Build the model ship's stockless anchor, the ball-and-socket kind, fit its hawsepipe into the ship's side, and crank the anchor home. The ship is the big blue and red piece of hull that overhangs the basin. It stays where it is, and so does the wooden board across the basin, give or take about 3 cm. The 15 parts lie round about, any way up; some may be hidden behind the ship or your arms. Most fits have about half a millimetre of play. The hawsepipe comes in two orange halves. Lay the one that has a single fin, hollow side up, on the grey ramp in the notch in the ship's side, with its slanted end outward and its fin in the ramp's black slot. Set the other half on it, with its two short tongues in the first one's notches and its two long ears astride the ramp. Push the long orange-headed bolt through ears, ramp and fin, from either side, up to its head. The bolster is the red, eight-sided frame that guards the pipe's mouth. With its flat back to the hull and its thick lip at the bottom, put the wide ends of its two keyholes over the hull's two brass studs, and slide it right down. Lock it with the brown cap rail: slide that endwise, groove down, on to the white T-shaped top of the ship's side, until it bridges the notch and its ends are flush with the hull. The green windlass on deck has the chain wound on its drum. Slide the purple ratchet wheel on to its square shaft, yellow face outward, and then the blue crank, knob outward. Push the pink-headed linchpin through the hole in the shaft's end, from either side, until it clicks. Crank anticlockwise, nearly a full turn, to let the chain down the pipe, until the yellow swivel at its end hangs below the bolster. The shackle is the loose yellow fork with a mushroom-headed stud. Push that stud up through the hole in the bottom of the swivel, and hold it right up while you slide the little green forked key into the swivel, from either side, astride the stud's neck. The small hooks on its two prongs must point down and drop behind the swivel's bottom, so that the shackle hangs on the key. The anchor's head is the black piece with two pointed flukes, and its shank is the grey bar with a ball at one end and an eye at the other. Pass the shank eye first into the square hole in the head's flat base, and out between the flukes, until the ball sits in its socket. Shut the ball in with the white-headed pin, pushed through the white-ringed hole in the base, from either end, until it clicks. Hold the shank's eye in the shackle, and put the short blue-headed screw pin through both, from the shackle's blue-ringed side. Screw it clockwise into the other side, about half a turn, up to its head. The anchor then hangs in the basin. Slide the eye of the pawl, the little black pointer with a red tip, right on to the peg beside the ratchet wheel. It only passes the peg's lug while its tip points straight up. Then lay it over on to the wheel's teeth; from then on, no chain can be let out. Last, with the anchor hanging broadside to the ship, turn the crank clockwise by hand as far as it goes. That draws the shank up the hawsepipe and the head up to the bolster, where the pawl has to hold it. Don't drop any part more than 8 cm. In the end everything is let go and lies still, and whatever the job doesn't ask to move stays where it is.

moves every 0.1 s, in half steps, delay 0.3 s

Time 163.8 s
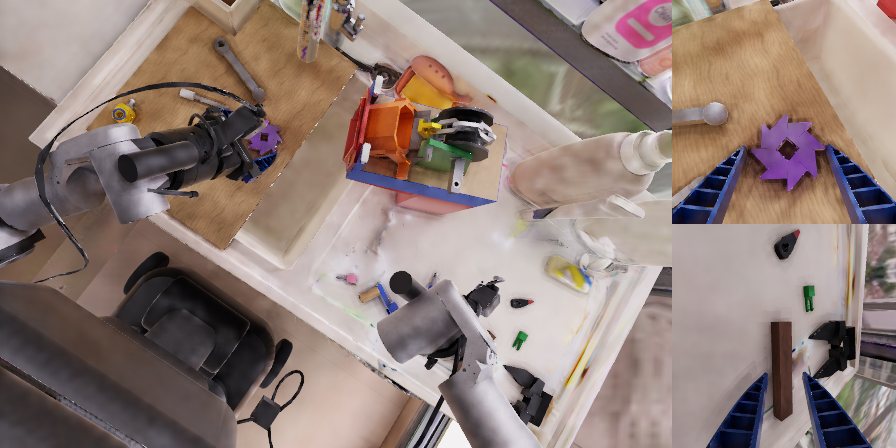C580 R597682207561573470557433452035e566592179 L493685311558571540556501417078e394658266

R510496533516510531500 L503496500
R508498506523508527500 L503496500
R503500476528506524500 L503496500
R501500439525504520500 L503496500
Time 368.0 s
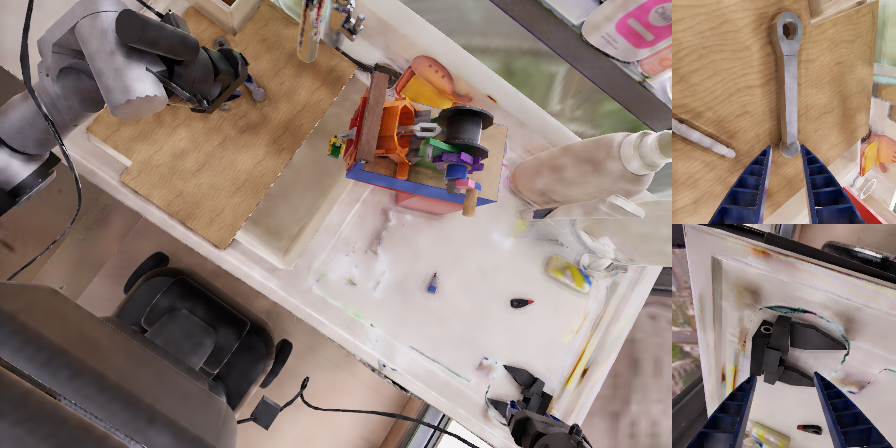C580 R624677181535594504411532531058e542634154 L486678332543585529567448554028e403647288

R505502496502510509500 Le486488514
R505502493502510509500e516472494 Le485486516
R508502494504510507500e518468490
R507504484499510508500
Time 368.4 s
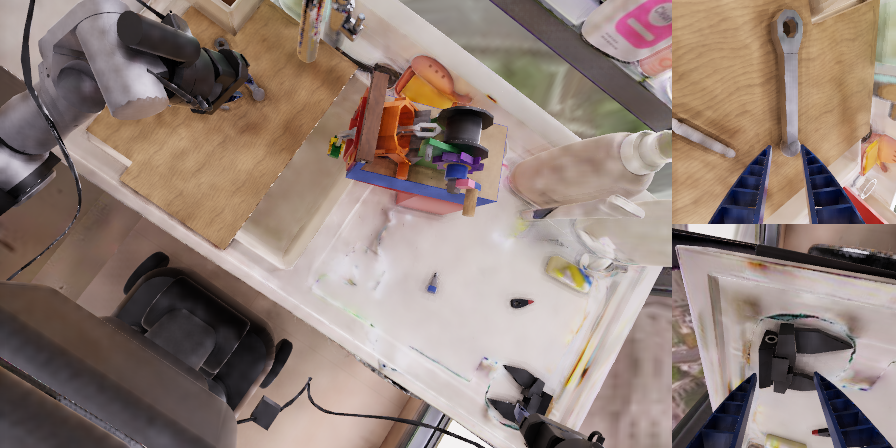C580 R626678178528596503412525541058e547628154 L486678332543585529567448553028e403647288

R505506488501510510500
R508502494502510509500
R503502497502506506500 Le492492509
Re503490495 Le492492509
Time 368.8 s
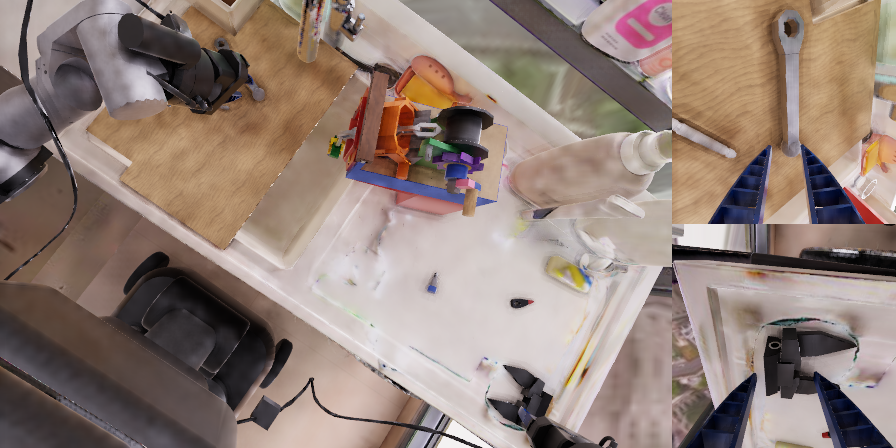C580 R628678176522597502414518548058e550623154 L486678332543585529567448553028e401645290

Re499494490
R499502496
hold
hold
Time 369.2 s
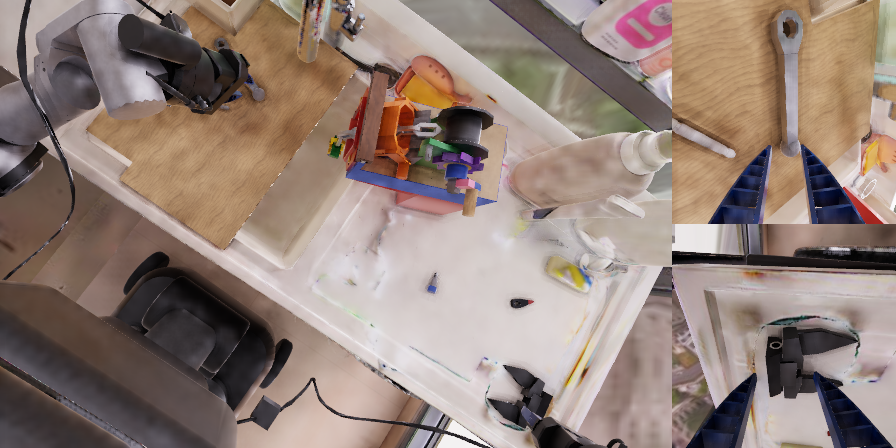C580 R628678176519598504416515552058e552621155 L486678332543585529567448553028e401644291

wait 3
R501510502499500498500 L506508508
R501518502 L512516514502500499500
R500518503499500498500 L512516511
R500516500 L510516505
R500514500e497498490 L510516505
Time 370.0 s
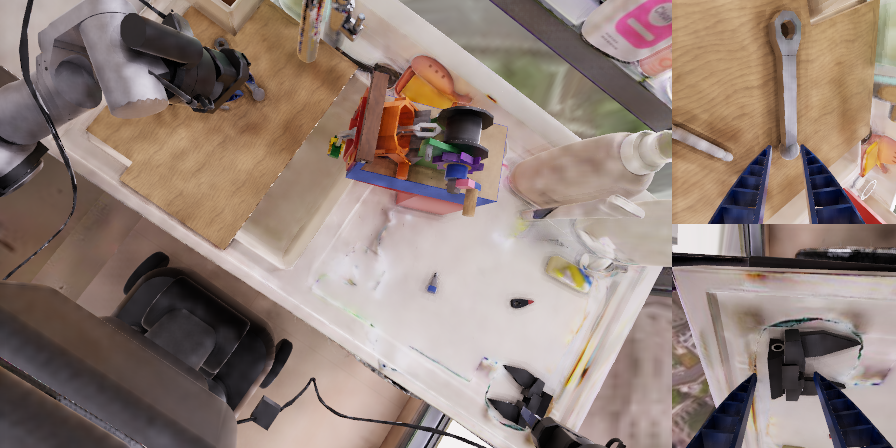C580 R629679175520598502416516552058e552620154 L487679333543585530567448553028e401644291

R500512500e497496490 L508514503
R500510494 L507510502
R500510500 L506506500499500498493
R500512500 L503504500499500498493
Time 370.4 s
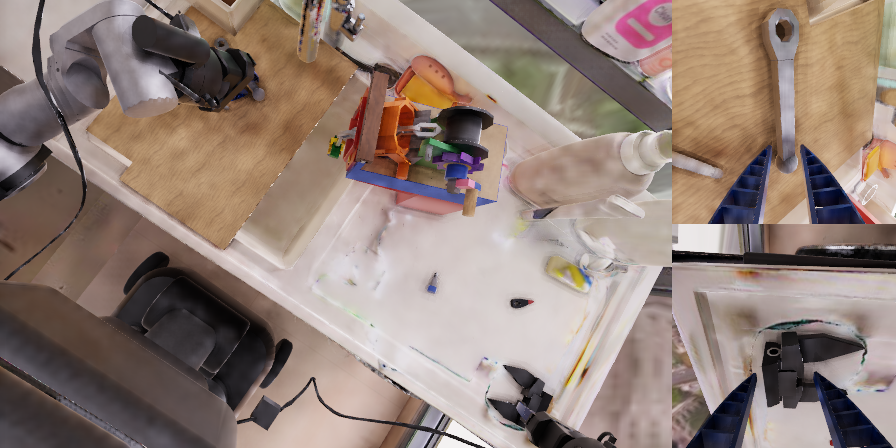C580 R629682176520598503416516552058e552621154 L489682334543585530566447553028e402645291

R500514500 L503504500
R500510500
R501504502499498498460 L502502499500500500479
R501502502500498497460 L502500499500500500479
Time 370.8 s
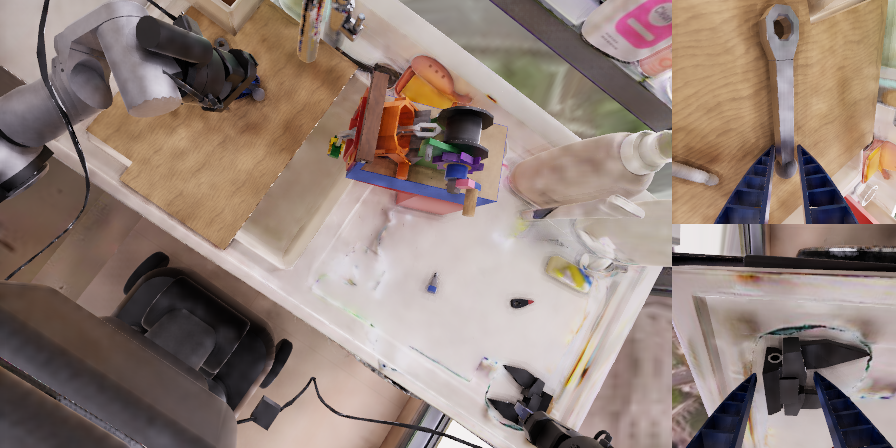C580 R629684175520598502416517552058e551621154 L489683335544585530566447553021e402645291

R498500501500500500460 L502500499500500500484
R498500501500500500460 L502500499500500500484
R498500501500500500460 L502500499500500500484
R498500501500500500460
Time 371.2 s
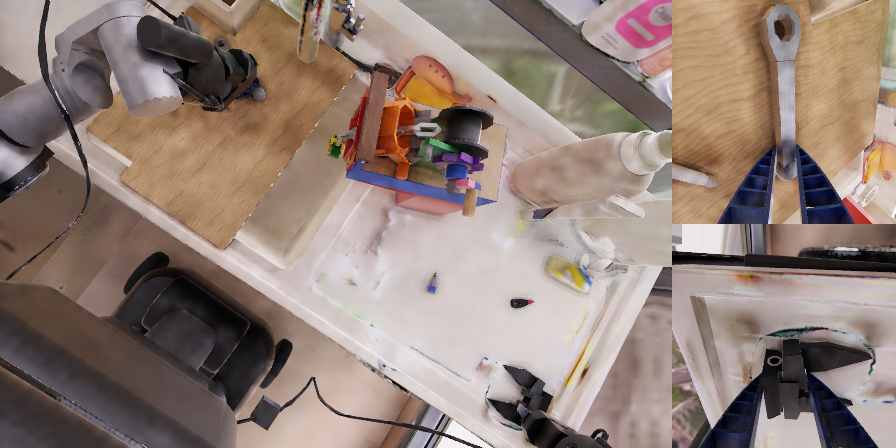C580 R629685175521598502416517551042e551622154 L490684335544585530566447553018e402645291

hold
hold
hold
hold
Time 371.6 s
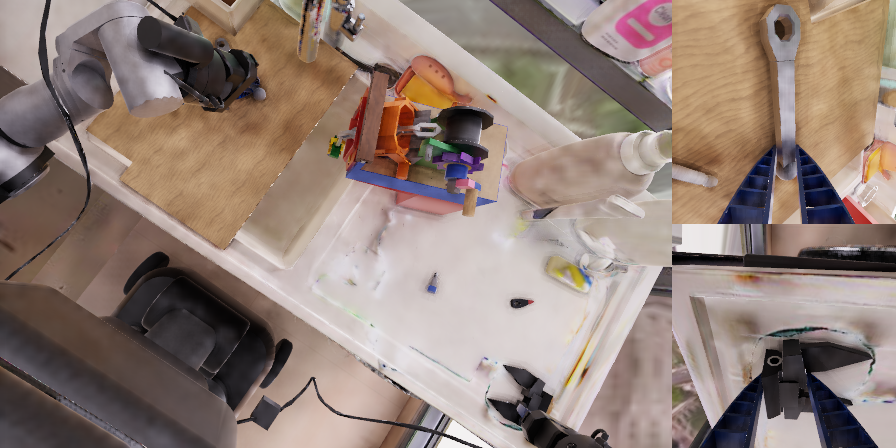C580 R629685175521598502416517551042e551621153 L490684335544585530566447553018e403645291

R495472504500498500490
R492442509498496501490
R499420511
R504446507
R484474524496488498490e500480482
R461488544492480499490e495484478
R454488547489474499490
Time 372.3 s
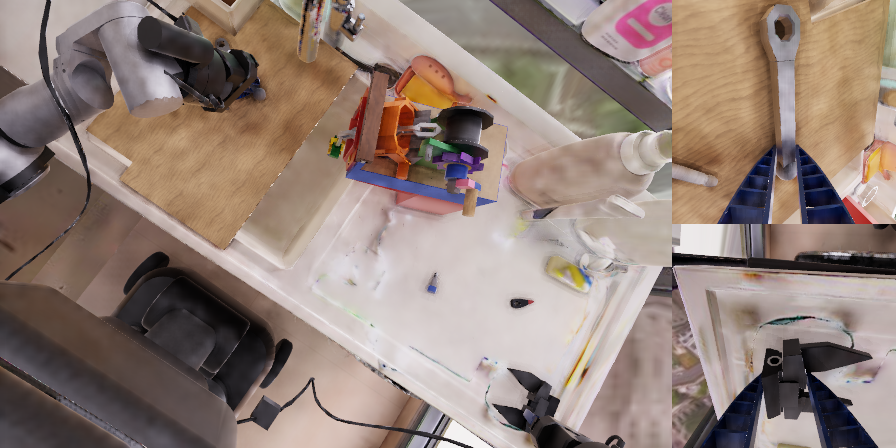C580 R627676176520598501415517550042e552619152 L490684335544585530566447553018e403645291

R468492530493482501490
R469492534496484498490
R458490546496480498490e497478479
R451490557497474497490e500468476
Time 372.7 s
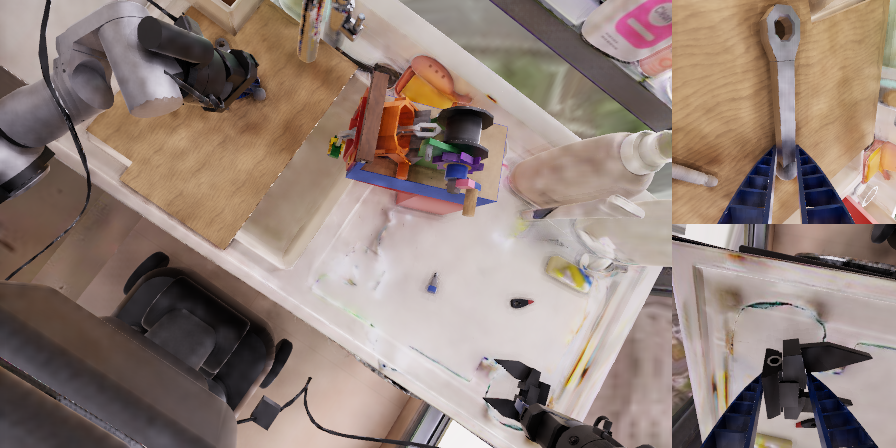C580 R620673183519598499410518540042e552617150 L490684335544585530566447553018e403645291

R472492529495480497490
R469494532497482497490
R462490545502478496490
R451488557505474496490e499476483
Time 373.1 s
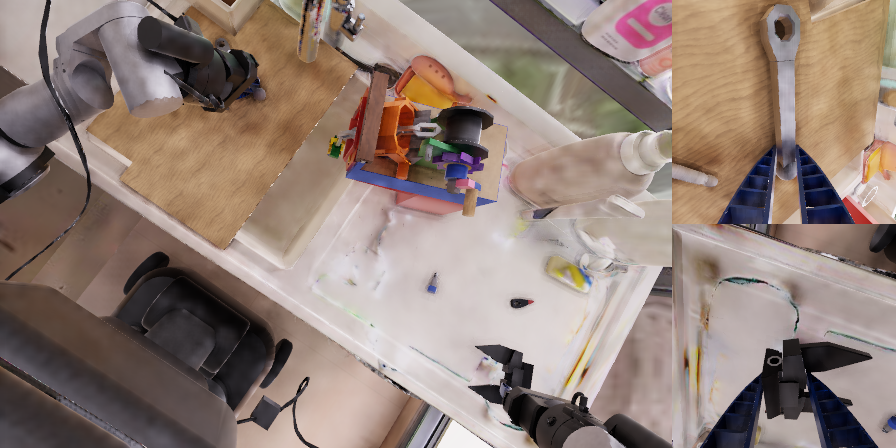C580 R612672193520598500405519525042e551613147 L490684335544585530566447553018e403645291

R469492537503484497490e501466483
R472492532503484495490
R461492544506480495490
R451488557510476494490
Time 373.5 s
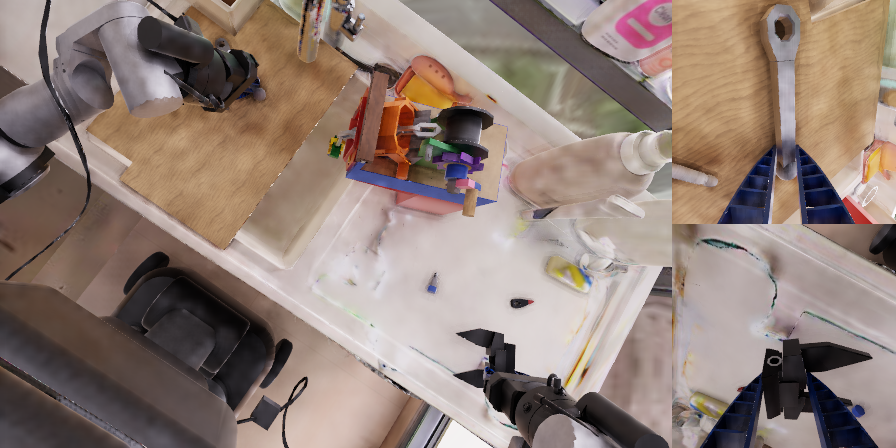C580 R604670202521598504403521512042e551612145 L490684335544585530566447553018e403645291

R470490539507484496490e498488491
R469492537507484496490e499484490
R460490542508480494490
R446490554508476494490
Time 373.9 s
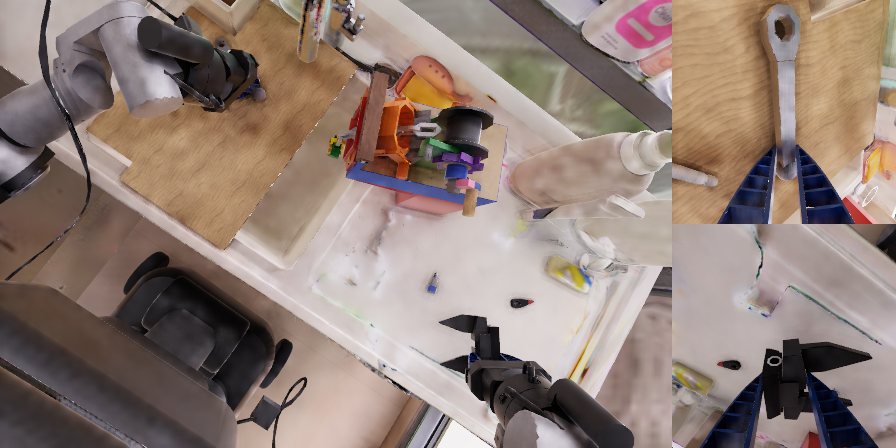C580 R596669210523597512403523500042e550611143 L490684335544585530566447553018e403645291

R466494537505484496490
R465492535506482498490
R454490545507478496490
R442490552507476496490
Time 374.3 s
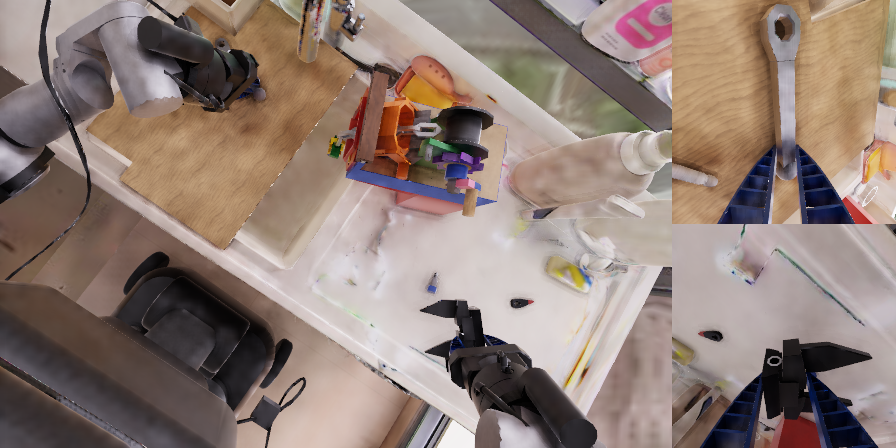C580 R587668218524595519404526489042e549610142 L490684335544585530566447553018e403645291

R463492537505484496490
R465492535503482497490
R454492542503478497490
R441490551506474498490
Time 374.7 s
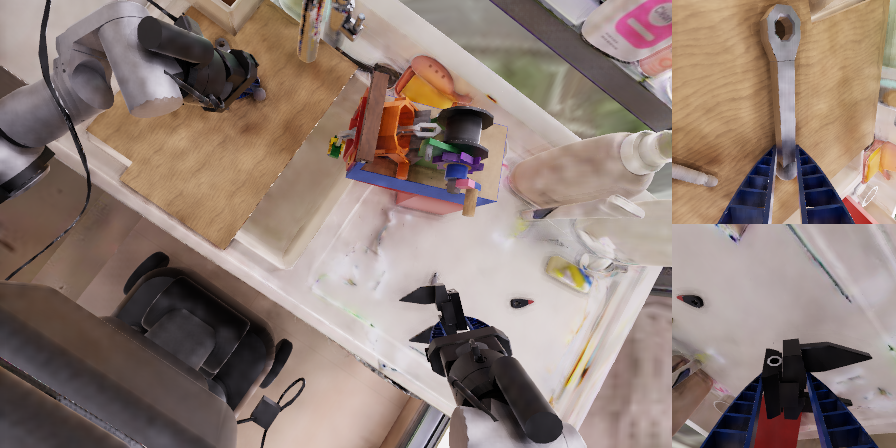C580 R578667226522594525407528477042e550611143 L490684335544585530566447553018e403645291

R462492535504482499490
R463492534504482499490
R451492542504478499490
R439490549506474498490
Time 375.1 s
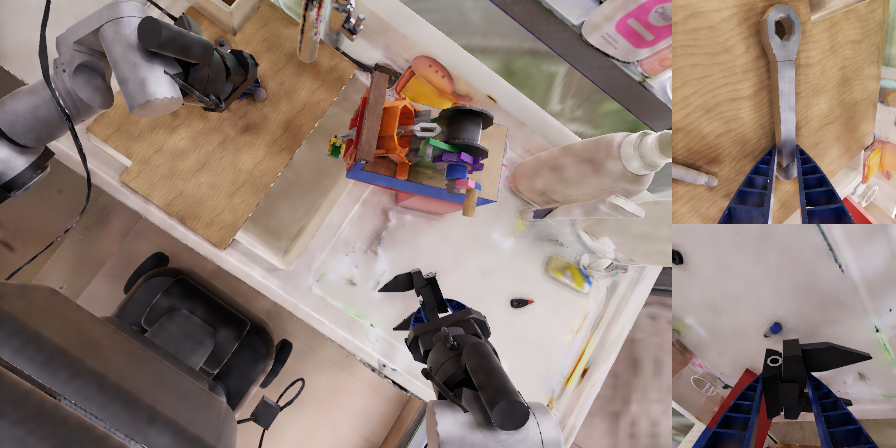C580 R569666233519593530411530464042e552611146 L490684335544585530566447553018e403645291

R462490535503482497490
R462492535504482499490
R451492542506478500490
R439492549506474500490
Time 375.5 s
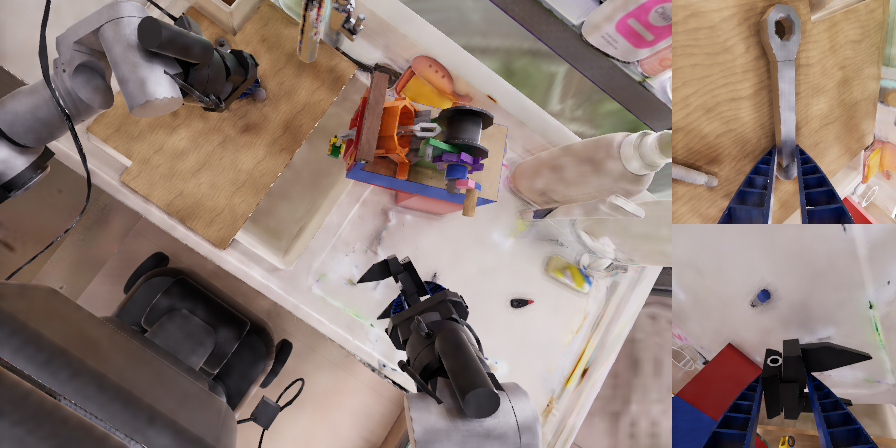C580 R559665241515593535417531453042e554612151 L490684335544585530566447553018e403645291

R459492535504482499490
R460492537507484499490 L493482485503498495490
R453494543507480499490 L487466472508498491490
R439492549508476501490 L480460467509498489490
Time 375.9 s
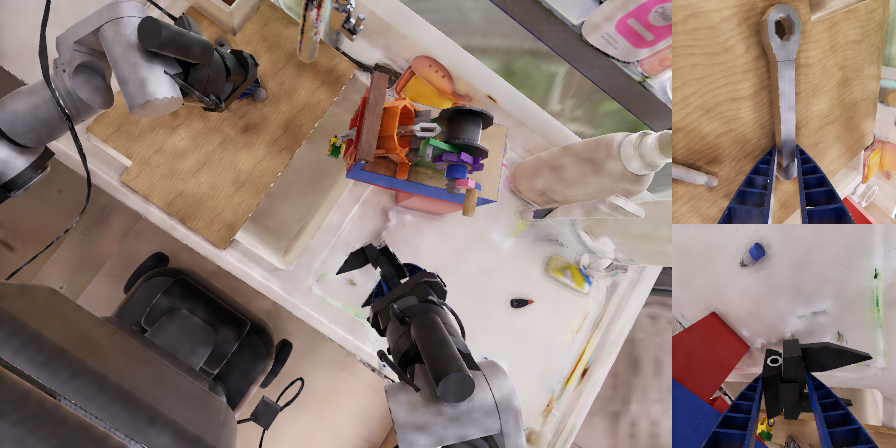C580 R549664248509592539425532442042e556613157 L490684335544585530566447553018e402645290

R459492535506484500490 L485474479505498493490
R460494537507484499490 L490482488498496488490
R451494544510480499490 L491482489496492483490
R441492551511478501490 L490482488493490480490
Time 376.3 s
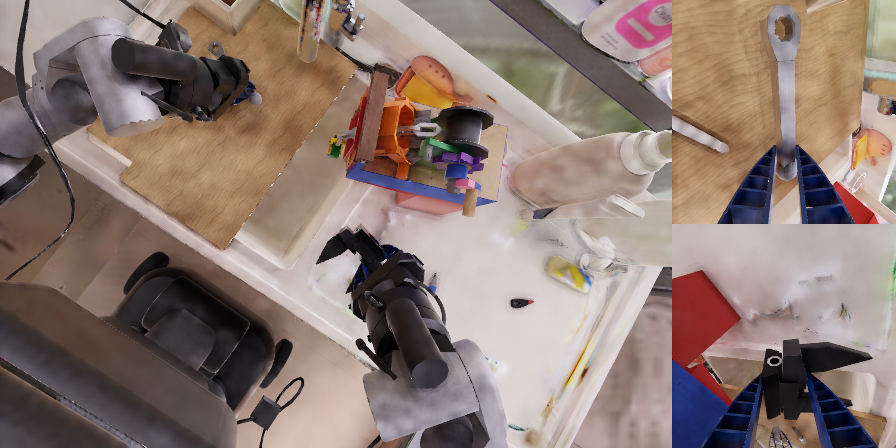C580 R541664255504590543432534435042e558616162 L488678330548581534562442552018e398647288

R460492537508486501490 L494490492495494485490
R461494538510486499490 L499488498494494487490
R454494547513484497490 L501482502489492483490
R442494555517482499490 L502476506486490480490
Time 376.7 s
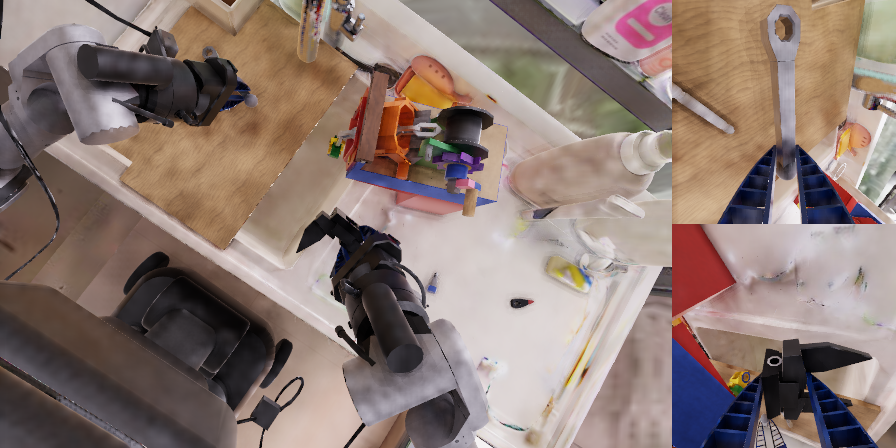C580 R531663263498588548441538428042e558620170 L486674327556576534552436557018e393649284

R459494538513486500490 L501484504491492487490
R460496537516488497490 L502482506491492487490
R456494550522488492490 L505476506486490483490
R445496550522486495490 L505474509486488483490
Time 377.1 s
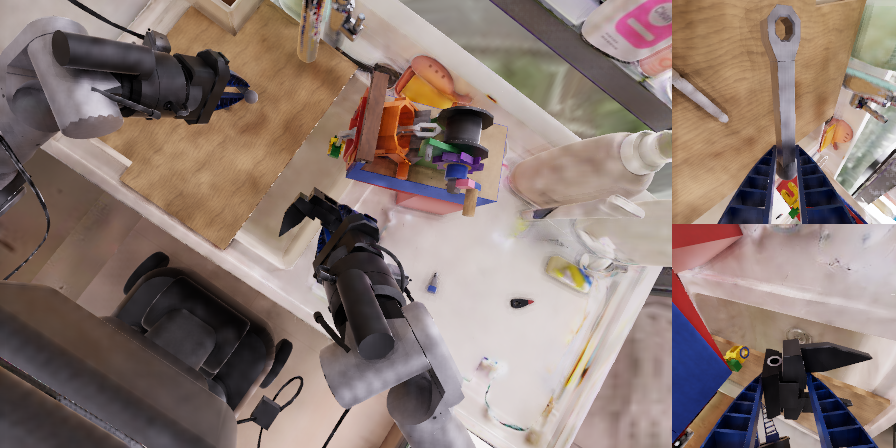C580 R522662271494584555449545426042e556625177 L487670327562572532542436564018e392651281

R448496553528486492490 L508466509483484480490
R453496559533488490490 L512456511481482474490
R455502552534490487490 L513448510479482473490
R464504547532494486490 L514444507478482474490
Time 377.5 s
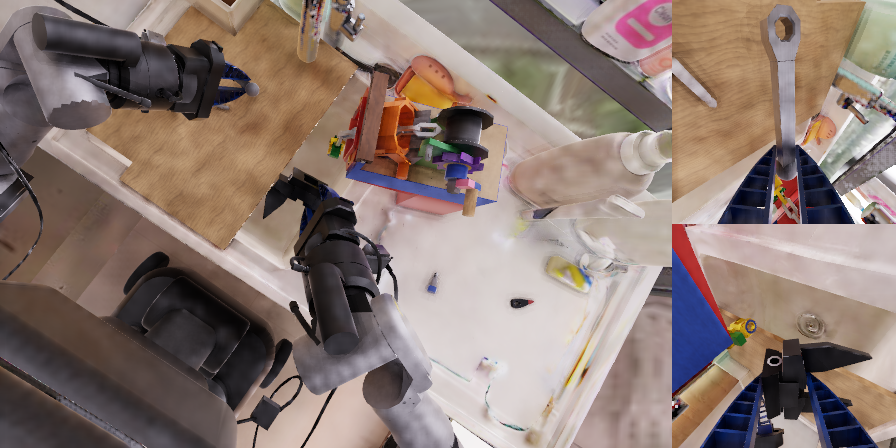C580 R515662279493577564456555429042e553630180 L488666328566568530532438571018e392651280

R468504540532496486490 L514438501478482474490
R473504539534496484490 L516434497478480474490
R477508535533496483490 L516430491481480474490
R480508532530496483490 L517426489481482474490
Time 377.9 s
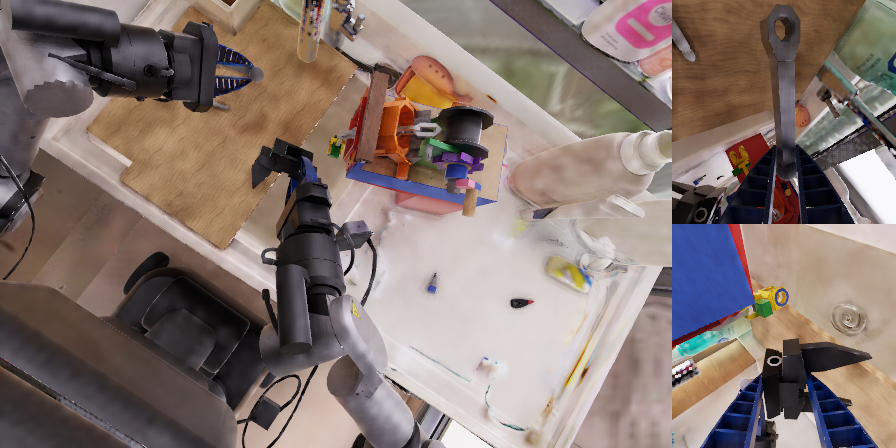C580 R508661292497556583469578446042e544640179 L490656330575560529508448585018e397653278

R487506519518498490490 L512452492489490483490
R490506519518498490490e457524487 L511454488490490485490
R491498529525498484490 L513442478483484480490e515498505
R491504521517500489490 L513448481489490483490e503494510
